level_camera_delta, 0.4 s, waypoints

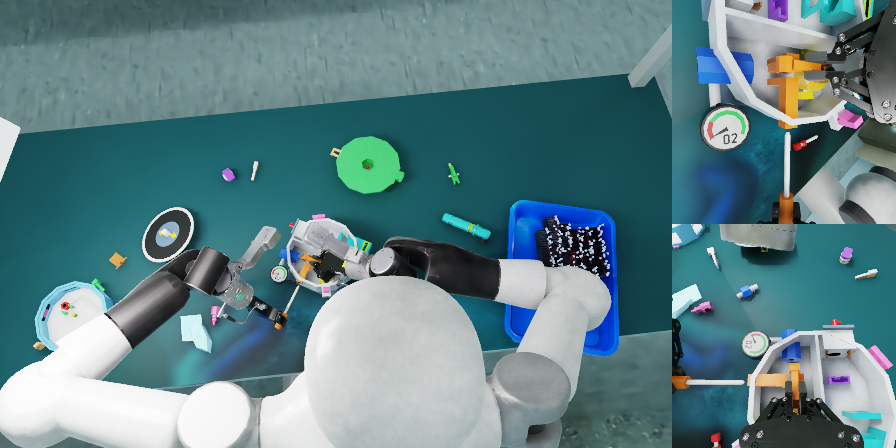R -62 1141 346, -65 70 30, 42 1 91, 7. L -146 1157 210, 46 87 -20, 79 -50 -35, 15. Camera 1260, -1 93 36, 100 1 0

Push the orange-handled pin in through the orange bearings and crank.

R498503501500500500493 L500500500500500500485
